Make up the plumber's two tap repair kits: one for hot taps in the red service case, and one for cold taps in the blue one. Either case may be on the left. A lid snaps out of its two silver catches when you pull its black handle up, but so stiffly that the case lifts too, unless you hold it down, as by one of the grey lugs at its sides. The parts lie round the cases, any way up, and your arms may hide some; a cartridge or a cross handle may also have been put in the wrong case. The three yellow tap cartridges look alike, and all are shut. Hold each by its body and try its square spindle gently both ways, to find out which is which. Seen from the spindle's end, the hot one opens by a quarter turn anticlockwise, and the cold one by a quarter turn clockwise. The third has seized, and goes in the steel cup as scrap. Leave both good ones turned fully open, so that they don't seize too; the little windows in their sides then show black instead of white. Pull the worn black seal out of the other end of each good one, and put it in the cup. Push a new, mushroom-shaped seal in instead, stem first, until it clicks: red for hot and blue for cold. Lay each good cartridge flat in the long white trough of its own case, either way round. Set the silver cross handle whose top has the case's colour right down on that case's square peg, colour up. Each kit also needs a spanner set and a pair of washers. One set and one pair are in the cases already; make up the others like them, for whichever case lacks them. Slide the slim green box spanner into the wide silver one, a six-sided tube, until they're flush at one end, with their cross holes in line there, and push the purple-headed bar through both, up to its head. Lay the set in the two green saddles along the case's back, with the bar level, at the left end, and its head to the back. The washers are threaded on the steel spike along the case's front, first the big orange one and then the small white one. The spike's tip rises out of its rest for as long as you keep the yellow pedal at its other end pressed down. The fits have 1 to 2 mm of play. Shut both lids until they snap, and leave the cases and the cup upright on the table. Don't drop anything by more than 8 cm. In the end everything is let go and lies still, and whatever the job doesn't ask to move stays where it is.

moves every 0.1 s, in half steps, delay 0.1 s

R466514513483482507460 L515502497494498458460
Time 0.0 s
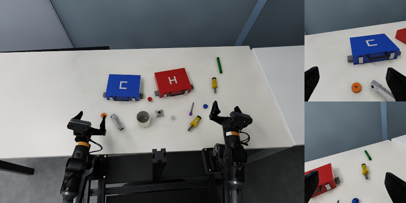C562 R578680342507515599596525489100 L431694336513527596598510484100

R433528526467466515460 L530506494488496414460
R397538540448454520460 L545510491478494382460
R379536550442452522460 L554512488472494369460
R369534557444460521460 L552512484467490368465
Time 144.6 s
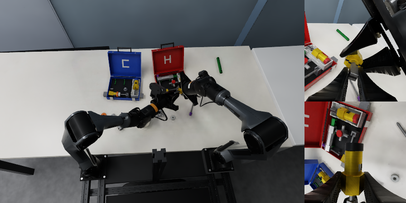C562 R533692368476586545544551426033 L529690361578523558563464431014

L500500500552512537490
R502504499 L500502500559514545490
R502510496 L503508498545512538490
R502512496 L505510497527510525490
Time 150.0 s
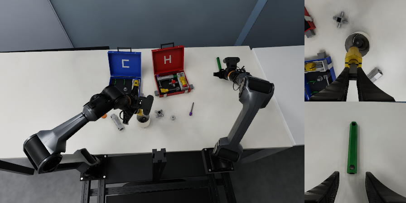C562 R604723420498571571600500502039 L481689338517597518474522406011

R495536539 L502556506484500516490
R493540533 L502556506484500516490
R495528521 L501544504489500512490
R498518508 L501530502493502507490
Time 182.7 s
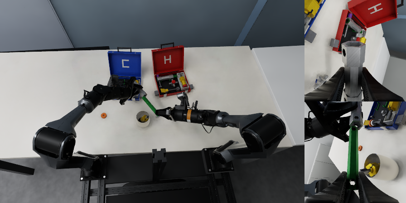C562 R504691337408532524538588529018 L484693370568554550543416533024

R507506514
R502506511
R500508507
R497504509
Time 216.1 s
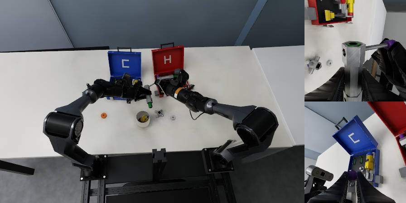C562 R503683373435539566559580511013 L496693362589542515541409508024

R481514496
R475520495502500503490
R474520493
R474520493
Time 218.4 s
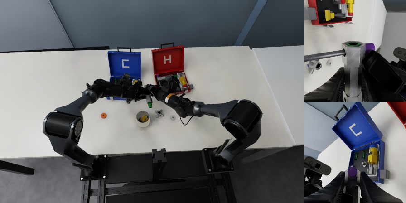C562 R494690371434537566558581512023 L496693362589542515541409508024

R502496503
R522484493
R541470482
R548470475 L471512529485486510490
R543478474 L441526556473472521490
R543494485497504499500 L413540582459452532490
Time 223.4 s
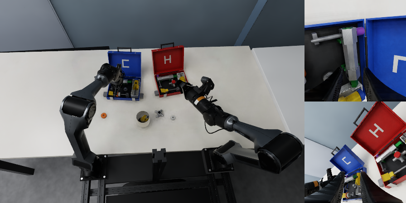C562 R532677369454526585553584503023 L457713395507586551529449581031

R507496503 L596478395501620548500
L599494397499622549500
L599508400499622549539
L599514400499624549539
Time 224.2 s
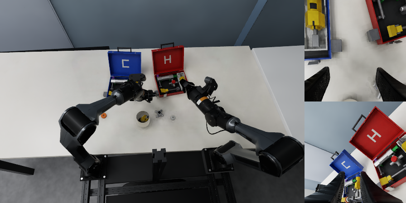C562 R533676370454525585554584503023 L493714364523593530595486473069

L589548411500602536500
L577542424500582529500
L542526455500546517500
L516514477498522511500
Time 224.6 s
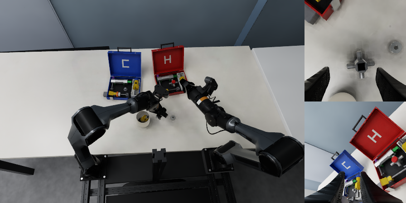C562 R533676370454525585553584504023 L507721351520596520571499429069

L500506493497506507500
L493504497
L492506498
L492506498
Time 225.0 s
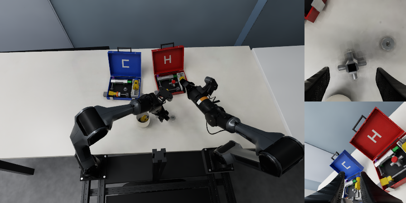C562 R533676370454525585554584504023 L508721351520596519569500428069

L493504497
L496502498
hold
hold
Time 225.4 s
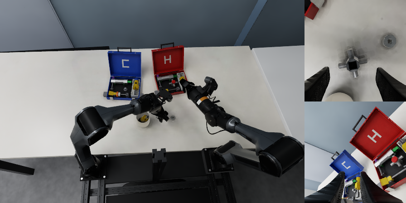C562 R533676370454525585554584504023 L507721350518597518569501427069

hold
L504512502499476498500
L506526506499452498500
L507536510499454498500
L508540509500470500500
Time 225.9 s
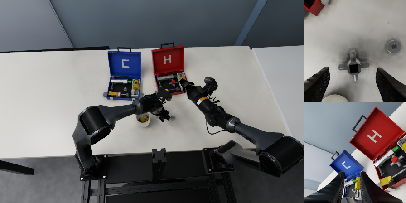C562 R533676370454525585554584504023 L508725351515597520581500441069

L506534508502488499500
L510526508
L512514507
L507508503
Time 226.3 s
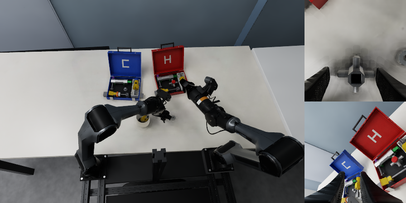C562 R533676370454525585554584504023 L508729353513597521584501445069

L504504499
L504502499
L503502501502500499486
L503502501502500499486
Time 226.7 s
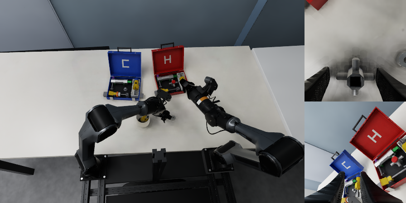C562 R533676370454525585554584504023 L508730353513597522584501445062

L503502498502500499493
L502504496
L501502497
hold
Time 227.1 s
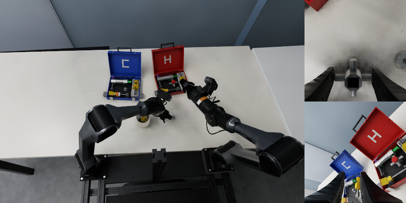C562 R533676370454525585554584504023 L509730353514597522584501445056

L500500500498502501480
L500500500498500501480
L500500500500500500484
L500500500500500500484
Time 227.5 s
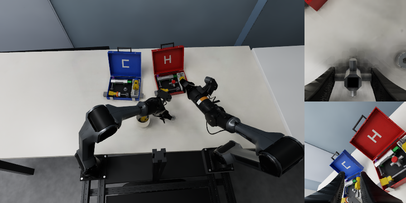C562 R533676370454525585554584504023 L509730353514597522584501445052

L500500500500500500484
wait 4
L498478501
L497454499499498498490
L486412504489480476490
L477374508480462453490
R463512496476498507510 L464366515468444435490
R425524493451496514510 L454380514458438427490
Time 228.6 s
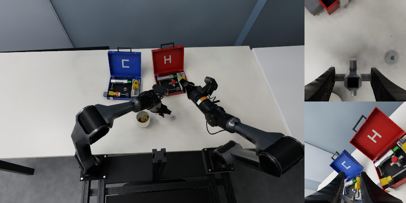C562 R533676370454526585553584503028 L506714354529594518590480461052

R400532488422496524505 L448406509451434424490
R393540485404500529500 L447420507451434424490
R397542480395500534500 L448430509455434422490
R402542477391500539500 L449436510456432421490
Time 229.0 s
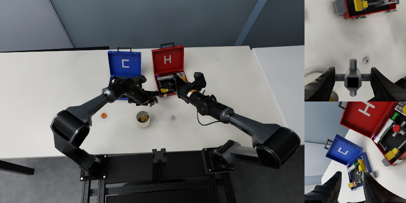C562 R517680369448554567541584464033 L496702357560579512579439508052

R404536473393496545500 L448442513462432422490
R407528473398494549500 L448446516466430421490
R407522473402488551500 L445450518473430424490
R406516474404486555500 L440454521478430428490
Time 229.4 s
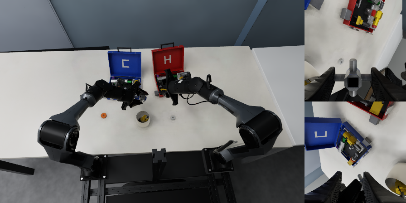C562 R503687367433567531522558421033 L487696360579554529536421549052

R406512474414482555500 L461462517488454450490
R406508474423480554500 L482470510498478472490
R433500480449484539500 L498474501504496488490
R462490487474490522500 L504480495506502494490
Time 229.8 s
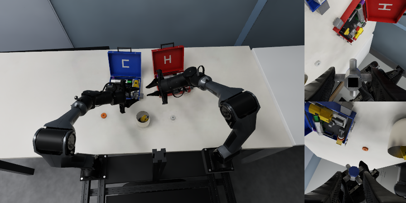C562 R490691364416554499516524404033 L481693363580541543509420559052

R483486492491494511500 L504482492504502495490
R488486496496496508500 L503482493
R491488497496496508500 L504486495
R491490497496496508500 L502492496
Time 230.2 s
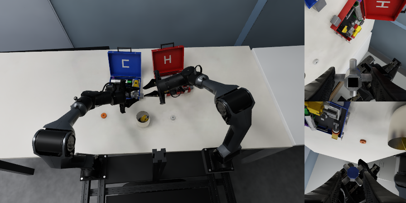C562 R489690364415552497517522404033 L482692363581539543508419558052

R492492496496498505500
R496496498
hold
hold
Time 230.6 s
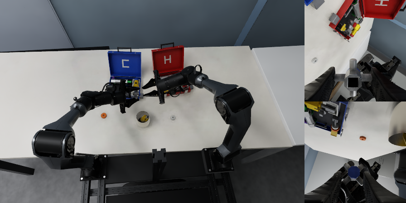C562 R488689363413550496517522404033 L482691362582538543508419558052

hold
hold
R483510497499502498500
R468520492499506496500
R462524494499506496500
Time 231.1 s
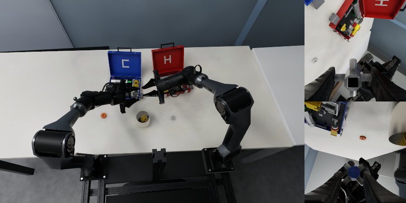C562 R487690363413550496517521404033 L482691362582538543508419558052

R462524497499506496500
R477518501
R487510506
R494504506
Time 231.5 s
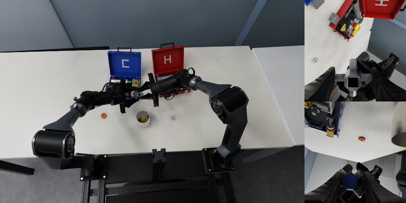C562 R482693362414551496517520403033 L482691362582538543508419558052

R499504506
R498504504502502499494
R498504504502502499494
R499504503
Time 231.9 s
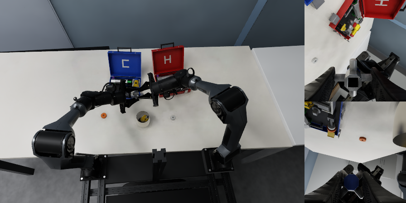C562 R482693362414551497516520403027 L482691362582538543508419558052

hold
hold
hold
R500500500500500500481
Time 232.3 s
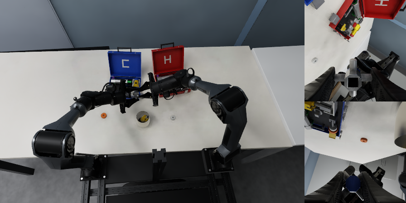C562 R482693363414551498515521403027 L482691362582538543508419558052

R500500500500500500481
R500500500500500500489
R500500500500500500489
R500500500500500500489
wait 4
L501500502500500500514
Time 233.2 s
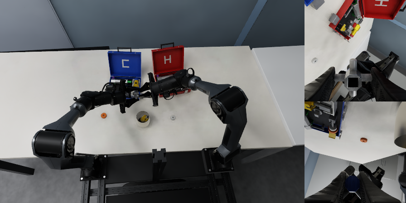C562 R482693363414551497515520403020 L482691362582538543508419557052

L500500500500500500509
L498500501500500500505
hold
hold
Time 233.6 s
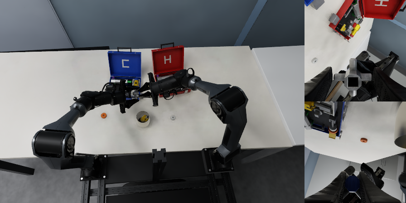C562 R482693363414551498515521403020 L482691362582538543508419557061

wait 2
L479490490
L458482477
R483510518530484487490 L448480470501498502500
R468520538558466475490 L450486466501496502500
R459524554584452463490 L442496453504480502500
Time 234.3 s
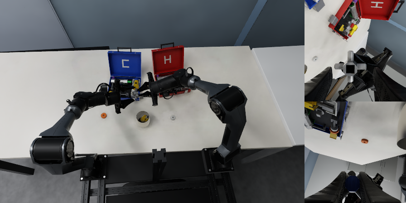C562 R479694365417555498522530407020 L474687360581537546506417556061

R461526557595448458490 L429506437507466503500
R464524558597446459490 L431514433511460505500
R465520560599446457490 L437518441513460505500
R466518561602446458490 L459516467508472504500
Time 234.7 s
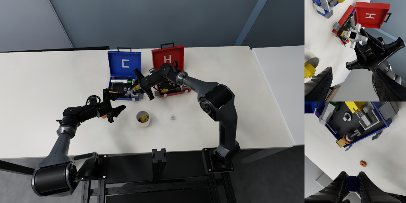C562 R471699373431572506558560445020 L464687348570534562497414551061

R466516561602444458490 L476512490504484502500
R466516561601442456490 L487506502501492502500
R465514562600442455490 L491504504501494502500
R465516562599438453490 L493504504
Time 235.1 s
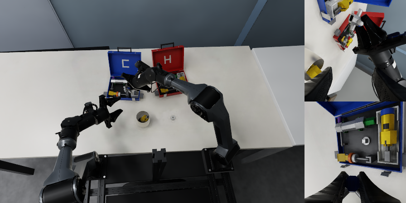C562 R465703380444579525582558501020 L462688347567533567495413549061

R463516563597436454490 L493506504
R462526562596434452490 L495504503
R461536560592432450490 L497502502
R468540546569446463490
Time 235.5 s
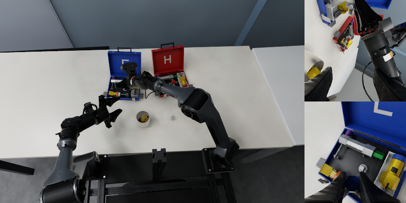C562 R460711388452576544582521553020 L461688347565534568494413549061

R476540533546462476490
R486520522527480489490
R490498514515488497490
R488484508511494502490
